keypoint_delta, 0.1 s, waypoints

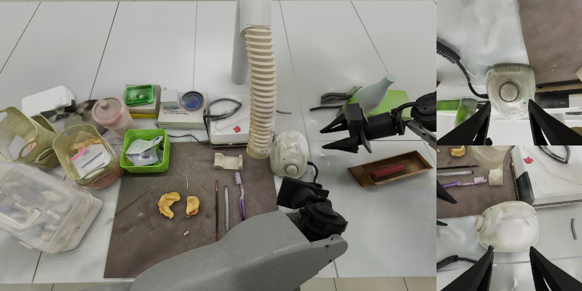R 298 490 239, -70 71 7, 9 -1 100, 44. L 208 539 123, 15 82 56, -96 0 27, 45. Camera 633, 0 91 41, 100 0 0

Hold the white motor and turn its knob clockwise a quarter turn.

done
